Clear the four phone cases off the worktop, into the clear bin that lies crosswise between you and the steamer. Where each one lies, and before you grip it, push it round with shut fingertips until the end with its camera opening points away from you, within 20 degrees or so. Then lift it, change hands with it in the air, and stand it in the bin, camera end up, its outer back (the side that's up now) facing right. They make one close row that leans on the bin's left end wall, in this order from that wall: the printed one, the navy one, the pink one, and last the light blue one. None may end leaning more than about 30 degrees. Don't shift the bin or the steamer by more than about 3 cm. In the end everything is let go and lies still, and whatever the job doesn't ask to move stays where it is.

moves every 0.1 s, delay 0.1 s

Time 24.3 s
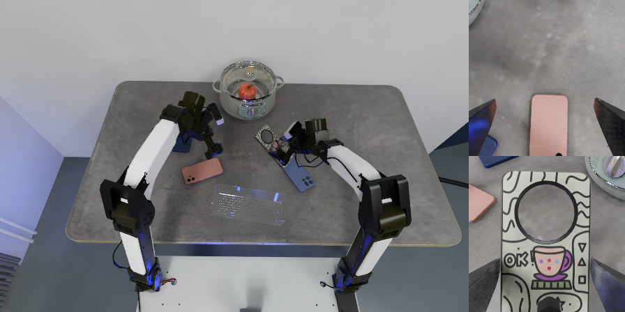C559 R532700380433564537553508584080 L488684370541587527537510408087

R471477480513479508490 L517478485503521492500
R471478478513479508490 L517480485502521492500
R480482486510486506490 L512487490502514495500
R482484488509487505490 L511488490501513495500
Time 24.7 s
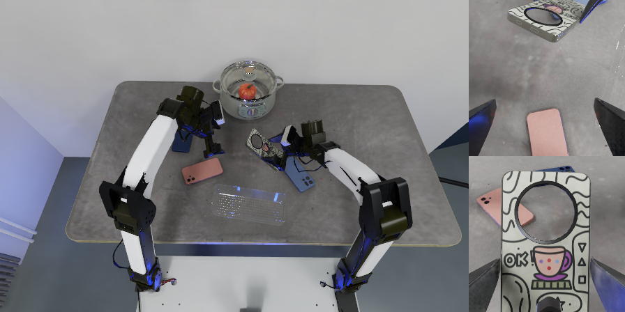C559 R523695372421555527533501594080 L491678366552583519517511402087

R483484488508488505490 L511487490501512495500
R482483486508487506490 L512486489501512494500
R486486489507490505490 L509489491501510495500
R489487491506492504490 L508490493501508496500
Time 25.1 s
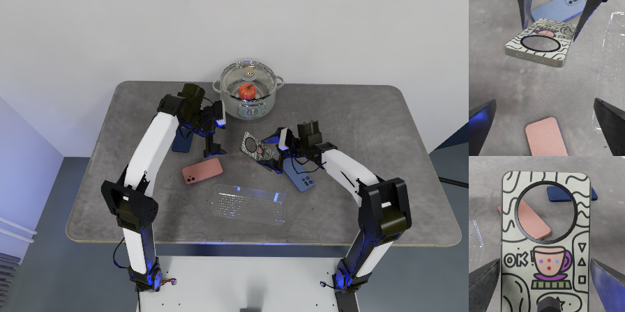C559 R519693368416550521522496598080 L494675363557581513506512401087

R490488492506493503490 L507491494501507496500
R490487492505493503490 L507491494500507496500
R491488493505493503490 L507492494500506496500
R491489492504494504490 L506493493500506497500
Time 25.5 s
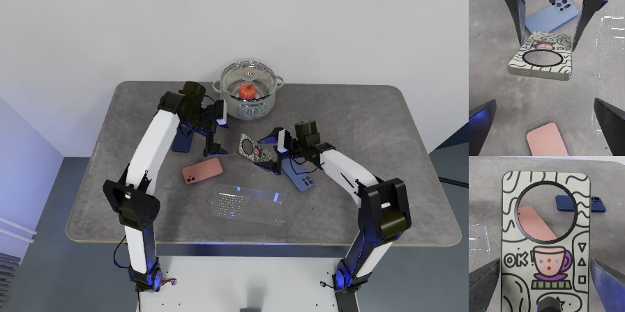C559 R516691366414548517515492598080 L495673362559580510500513401087

R492490492504494503490 L506492494500506496500
R491490493504494503490 L506492494500506496500
R494490495504495503490 L505493495500504497500
R496492495502496503490 L504495496500502497500
